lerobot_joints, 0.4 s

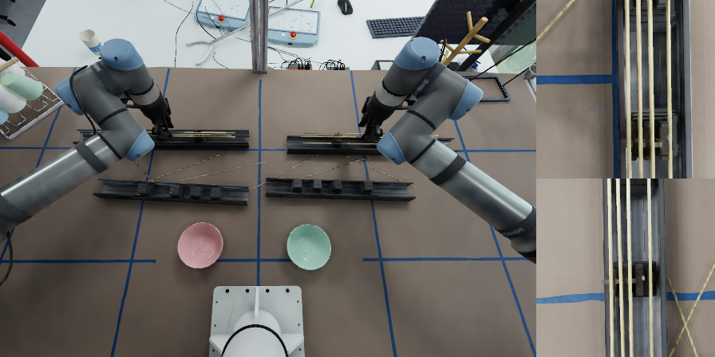R joints 56 -61 89 -88 124 136, 599 -355 126, 0 0 -100, -100 3 0, 50. L joints -52 -127 -78 -98 -124 -138, 625 304 92, 0 1 -100, 100 0 0, 33. Camera 164 -16 808, 37 -2 -93, -1 -100 2
{"right_j1.pos": 55.7, "right_j2.pos": -60.5, "right_j3.pos": 88.5, "right_j4.pos": -88.5, "right_j5.pos": 124.3, "right_j6.pos": 135.9, "right_grip.pos": 57, "left_j1.pos": -52.5, "left_j2.pos": -127.1, "left_j3.pos": -77.6, "left_j4.pos": -98.3, "left_j5.pos": -124.0, "left_j6.pos": -138.3, "left_grip.pos": 38}

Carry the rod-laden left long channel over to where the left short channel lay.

{"right_j1.pos": 46.4, "right_j2.pos": -59.0, "right_j3.pos": 97.6, "right_j4.pos": -88.4, "right_j5.pos": 118.7, "right_j6.pos": 163.8, "right_grip.pos": 100, "left_j1.pos": -53.3, "left_j2.pos": -126.6, "left_j3.pos": -77.4, "left_j4.pos": -98.5, "left_j5.pos": -124.5, "left_j6.pos": -137.4, "left_grip.pos": 91}
